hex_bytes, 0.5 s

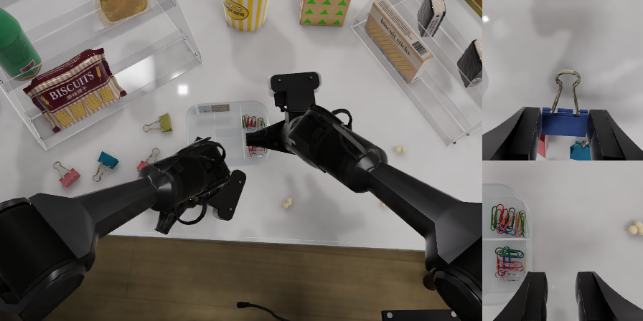R 85 768 342, -3 91 42, 100 0 8, 18. L -113 818 263, -29 94 16, -36 5 -93, 31. Camera 850, 0 93 36, 100 0 0

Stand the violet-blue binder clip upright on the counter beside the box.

800800800800800800CD4803803804800800800AFA
